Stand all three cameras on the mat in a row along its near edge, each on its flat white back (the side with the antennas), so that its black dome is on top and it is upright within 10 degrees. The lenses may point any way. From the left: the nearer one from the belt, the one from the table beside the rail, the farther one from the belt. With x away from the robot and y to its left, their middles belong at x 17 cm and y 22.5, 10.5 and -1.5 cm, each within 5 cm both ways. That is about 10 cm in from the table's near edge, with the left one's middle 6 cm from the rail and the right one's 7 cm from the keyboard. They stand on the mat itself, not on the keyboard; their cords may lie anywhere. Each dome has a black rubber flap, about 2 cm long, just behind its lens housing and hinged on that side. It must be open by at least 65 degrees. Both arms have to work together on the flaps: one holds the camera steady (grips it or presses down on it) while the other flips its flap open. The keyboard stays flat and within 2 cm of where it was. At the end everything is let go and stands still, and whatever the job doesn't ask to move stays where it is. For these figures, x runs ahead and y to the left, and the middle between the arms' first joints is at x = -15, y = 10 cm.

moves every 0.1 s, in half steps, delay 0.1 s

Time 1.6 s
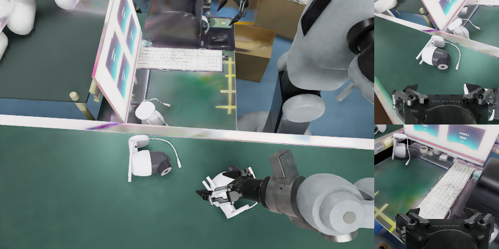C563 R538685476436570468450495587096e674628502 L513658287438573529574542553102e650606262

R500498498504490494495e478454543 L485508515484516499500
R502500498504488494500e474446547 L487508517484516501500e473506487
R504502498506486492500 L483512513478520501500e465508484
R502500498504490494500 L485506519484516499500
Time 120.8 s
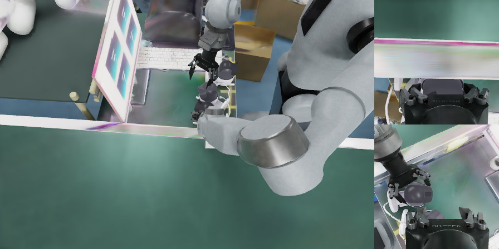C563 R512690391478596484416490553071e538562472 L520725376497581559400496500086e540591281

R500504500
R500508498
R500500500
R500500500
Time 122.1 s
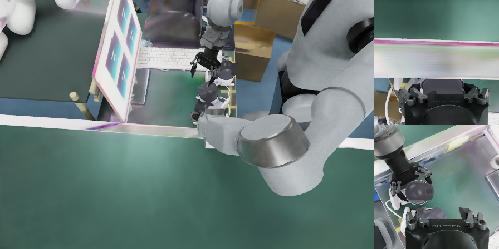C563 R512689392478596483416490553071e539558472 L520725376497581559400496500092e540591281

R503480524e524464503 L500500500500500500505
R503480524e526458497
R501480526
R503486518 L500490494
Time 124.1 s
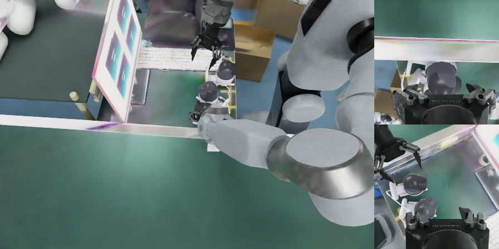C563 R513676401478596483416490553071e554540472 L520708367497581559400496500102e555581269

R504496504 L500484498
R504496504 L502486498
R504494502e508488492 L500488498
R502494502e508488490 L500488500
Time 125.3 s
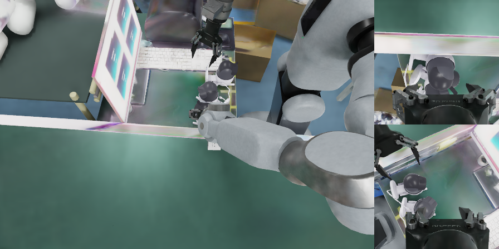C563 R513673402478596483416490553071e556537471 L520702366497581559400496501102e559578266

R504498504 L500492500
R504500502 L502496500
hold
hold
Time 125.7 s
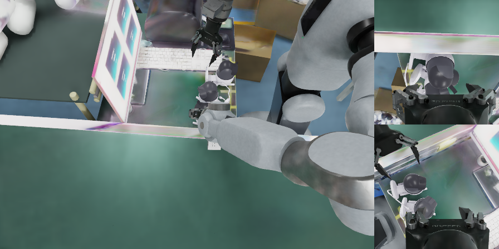C563 R513672403478596483416490553071e557536471 L520701366497581559400496501102e560578266

hold
hold
hold
hold
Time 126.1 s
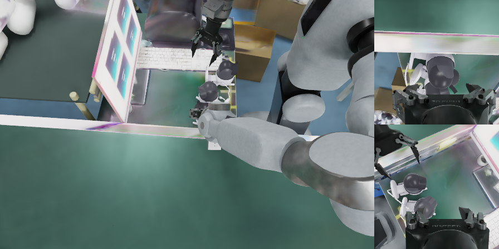C563 R513672403478596483416490553071e557535471 L520701366497581559400496500102e560578266

hold
hold
hold
hold
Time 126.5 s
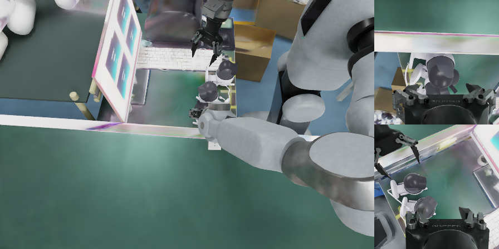C563 R513672403478596484416490553071e557535471 L520701366497581559400496500102e560578266

hold
hold
hold
hold
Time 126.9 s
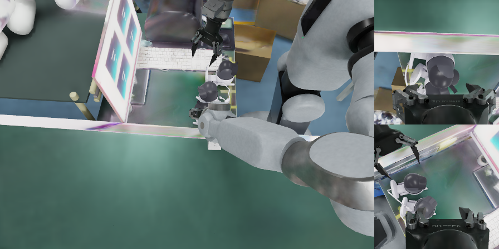C563 R513672403478596484416490553071e557535471 L520701366497581559400496500102e560578266

done
